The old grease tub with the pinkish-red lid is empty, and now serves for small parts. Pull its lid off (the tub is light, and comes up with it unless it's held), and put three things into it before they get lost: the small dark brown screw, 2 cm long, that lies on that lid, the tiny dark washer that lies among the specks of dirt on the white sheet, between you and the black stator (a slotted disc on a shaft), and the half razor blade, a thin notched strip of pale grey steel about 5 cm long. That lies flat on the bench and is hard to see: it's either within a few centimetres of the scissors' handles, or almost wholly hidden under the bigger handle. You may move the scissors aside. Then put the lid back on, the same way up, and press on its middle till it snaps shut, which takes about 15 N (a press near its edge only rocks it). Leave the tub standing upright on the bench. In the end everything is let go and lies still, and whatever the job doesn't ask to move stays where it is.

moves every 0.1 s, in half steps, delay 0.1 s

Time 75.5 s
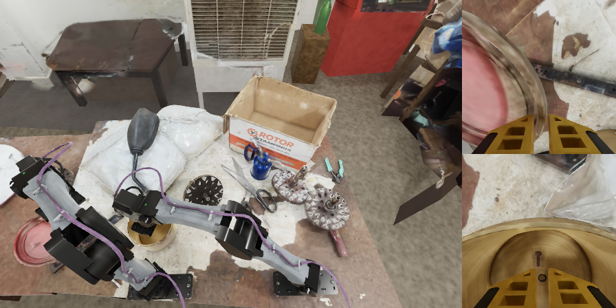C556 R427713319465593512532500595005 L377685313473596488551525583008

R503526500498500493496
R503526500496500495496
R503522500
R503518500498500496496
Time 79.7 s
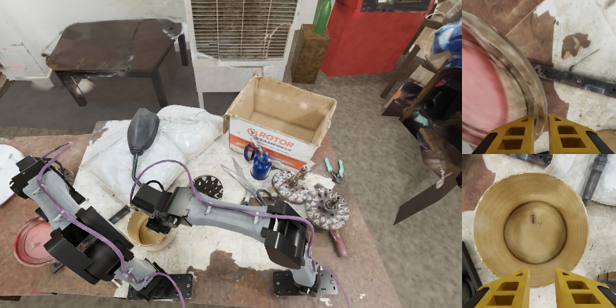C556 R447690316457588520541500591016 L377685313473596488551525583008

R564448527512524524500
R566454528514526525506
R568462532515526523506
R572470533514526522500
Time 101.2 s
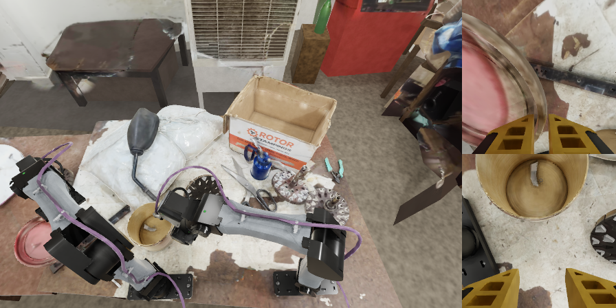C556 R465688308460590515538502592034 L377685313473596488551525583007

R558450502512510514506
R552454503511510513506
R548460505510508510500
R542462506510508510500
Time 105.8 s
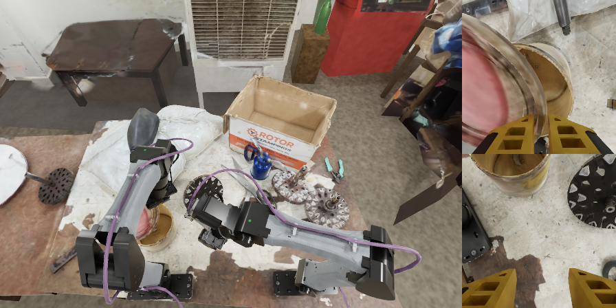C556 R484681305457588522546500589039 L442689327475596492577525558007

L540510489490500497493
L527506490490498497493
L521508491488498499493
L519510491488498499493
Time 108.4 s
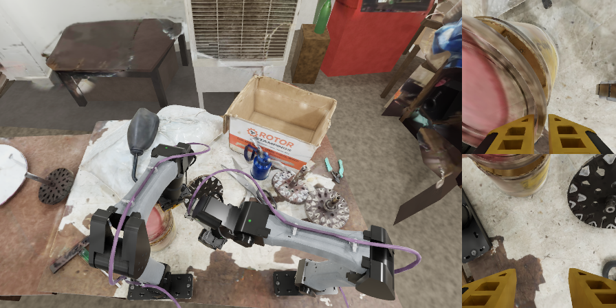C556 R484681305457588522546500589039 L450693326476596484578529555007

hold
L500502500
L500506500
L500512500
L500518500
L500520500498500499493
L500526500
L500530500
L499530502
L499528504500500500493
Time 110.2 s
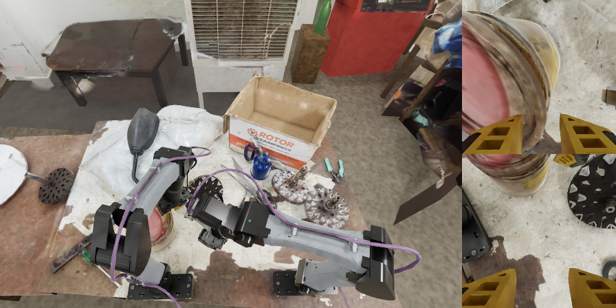C556 R484681305457588522546500589039 L450697325476595481578531555027

L499504504
hold
hold
hold
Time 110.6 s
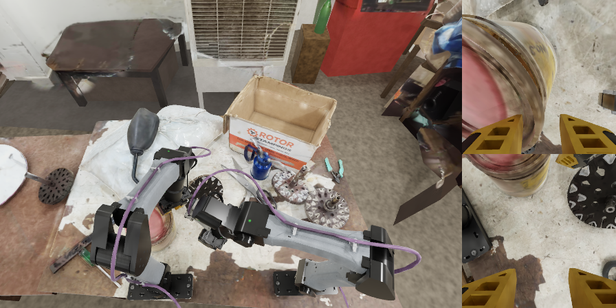C556 R484681305457588522546500589039 L450698326476596483578530555027

hold
hold
hold
hold
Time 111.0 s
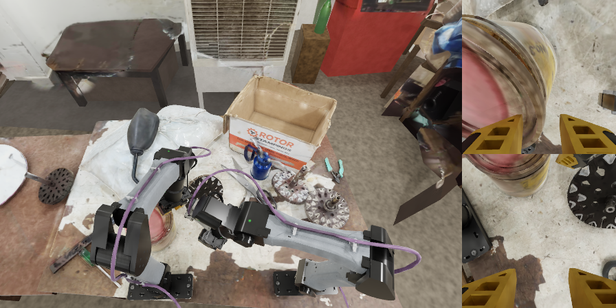C556 R484681305457588522546500589039 L450698326476596483578530555027

hold
hold
hold
hold
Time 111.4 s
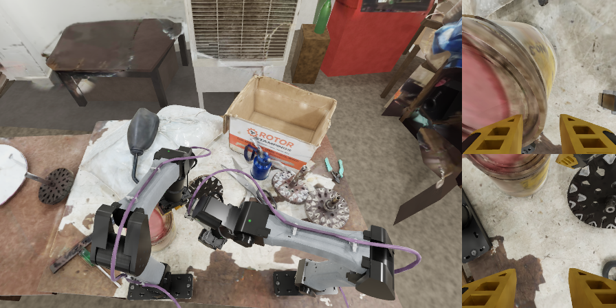C556 R484681305457588522546500589039 L450698326476596483578530555027

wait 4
L501494498
L503488500
L508472503
L511456505
L511444508507504498500
L512440507514508495500
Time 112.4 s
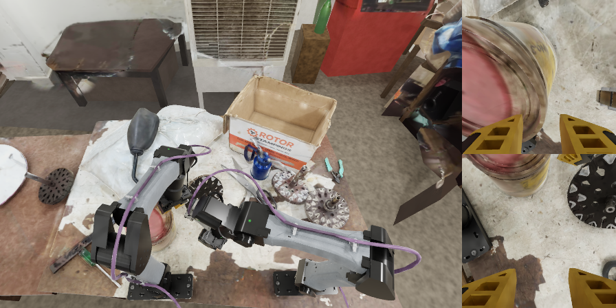C556 R484681305457588522546500589039 L451696327476596483578529555027

L502444497521514491500
L496438492533518485500
L471448479531516478488
L450470466522512474488
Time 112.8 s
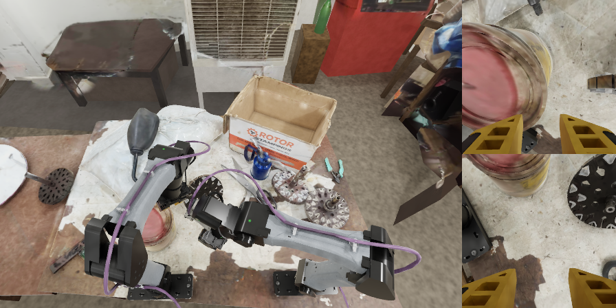C556 R484681305457588522546500589039 L450689326479598493582522553025

L434492465513508472485
L441500469511510471492
L466498485512514477500
L478506496514516481493
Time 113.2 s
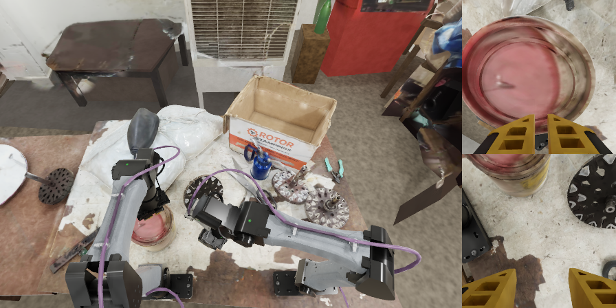C556 R484681305457588522546500589039 L438688318490599495582511556006

L484514501515516483493
L483516503516512485500
L490514510517508490500
L499512519519508494500
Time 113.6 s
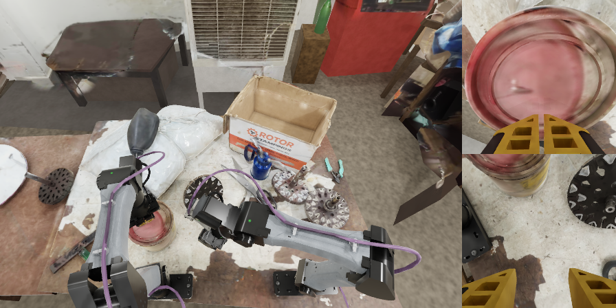C556 R484681305457588522546500589039 L434691314498600494585505553000

L504512522518506496500
L501512523517504497500
L501508523518502499500
L499508522518502499500
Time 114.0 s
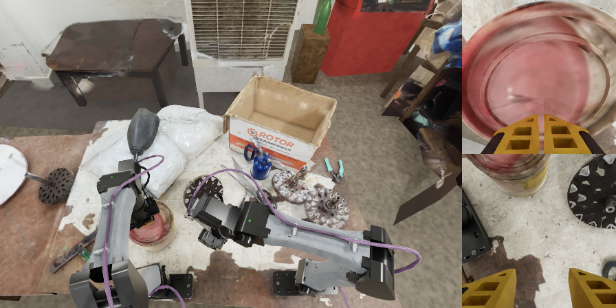C556 R484681305457588522546500589039 L434695314499600495586503550000

L499508522518500499500
L500502524518500499500
L500496524517500500500
L500492524516500499500
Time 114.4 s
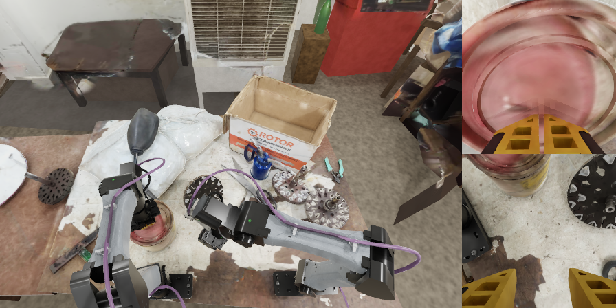C556 R484681305457588522546500589039 L434698314499600495587503550000

L500492520516500499500
L500492520516500499500
L500492520516500499500
L501492516513500499500
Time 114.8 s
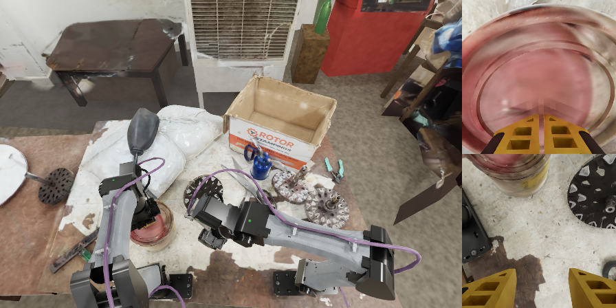C556 R484681305457588522546500589039 L434697315499600498587502550000

L500494510508500499500
L501498506
hold
hold
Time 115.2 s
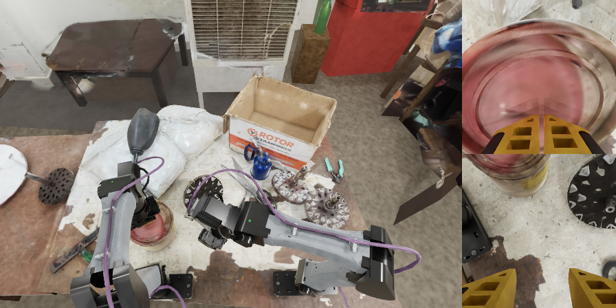C556 R484681305457588522546500589039 L434697316500600503587499550000

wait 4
L500506500
L500514500
L500522500
L499524502
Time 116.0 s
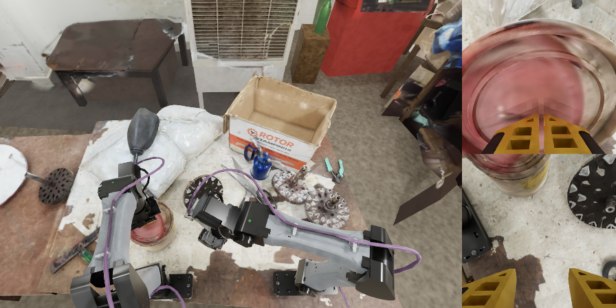C556 R484681305457588522546500589039 L434698316500600502587499550000

L498528503
L499534502
L499540502
L500544500
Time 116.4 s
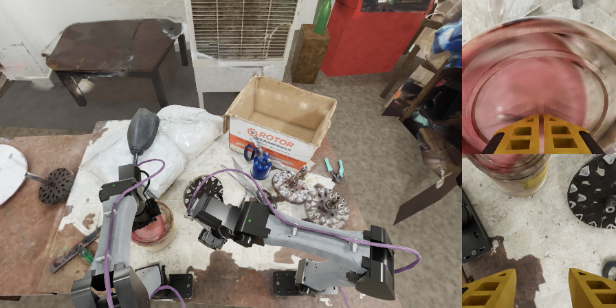C556 R484681305457588522546500589039 L434699316499600505587498550000

L499540502
L500540500494500498500
L500542500491500499500
L500544500493500500500
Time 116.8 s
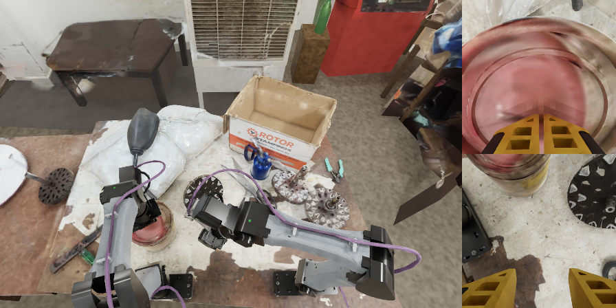C556 R484681305457588522546500589039 L434700316499600506587498550000

L500546500491500499500
L500500500500500500500
L500500500
L501504496
L501506496
L501506496
L500506497
L501506498
L501506498
L500506497
L501506496
L501506496
L501506496
L500494497499500502500
L501482498500500503500
L501456498507502508500
L504430501515502511500
L521408495519504514540
L535398489523504519540
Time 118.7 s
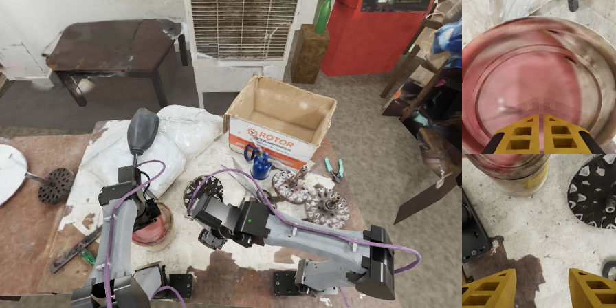C556 R484681305457588522546500589039 L435696316498599510587497549006

L536416482517500517540
L526436477511494515531
L506458482505488511524
L495470489503490510509
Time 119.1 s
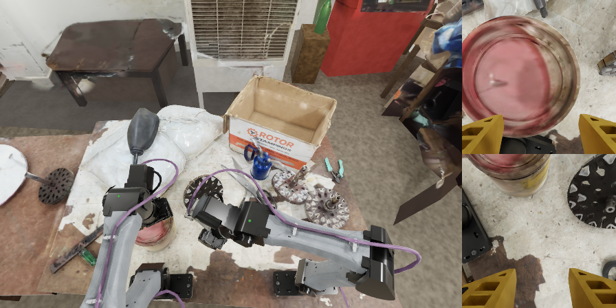C556 R484681305457588522546500589039 L442686315494598519590497543064

L489474495504490508500
L491474499505494506500
L493474500505494506500
L492472501505496506500
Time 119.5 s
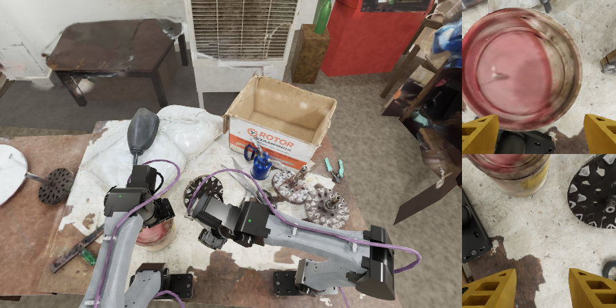C556 R484681305457588522546500589039 L442686314492598518589499546069

L494478501505498506500
L496486499
L500496497
hold
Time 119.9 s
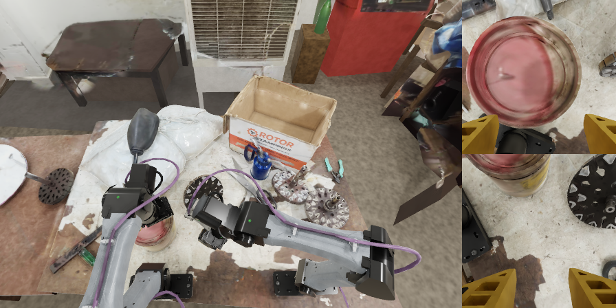C556 R484681305457588522546500589039 L441683314489597520588500547069

hold
hold
hold
hold
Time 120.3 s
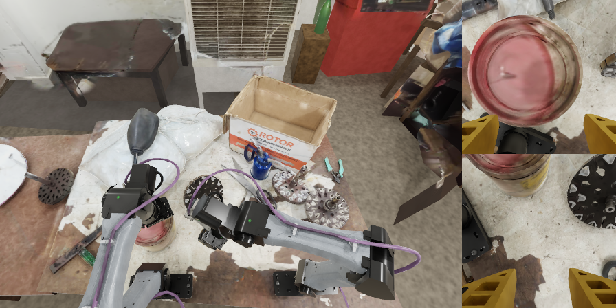C556 R484681305457588522546500589039 L441683314489597520588501547069

hold
hold
hold
hold
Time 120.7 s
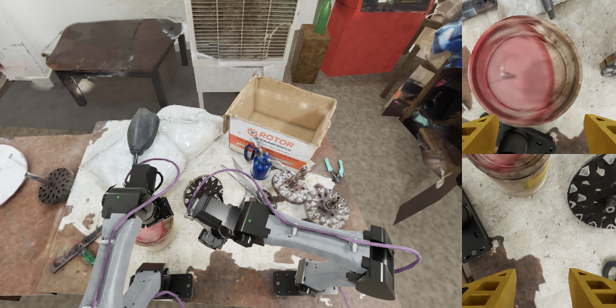C556 R484681305457588522546500589039 L441683314489597520588501547069

hold
hold
hold
hold
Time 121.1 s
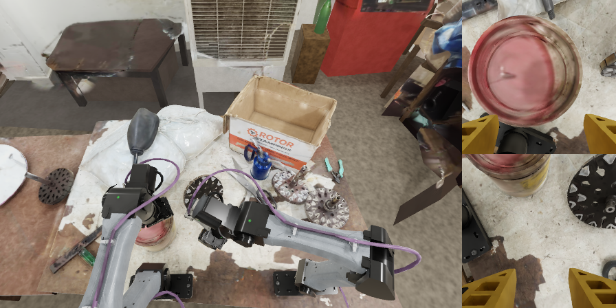C556 R484681305457588522546500589039 L441683314489597520588501547069

hold
hold
hold
hold
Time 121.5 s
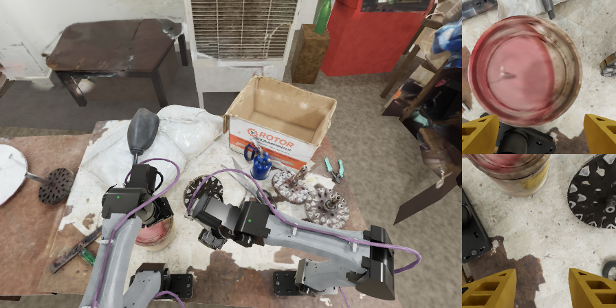C556 R484681305457588522546500589039 L441683314489597520588501547069

done
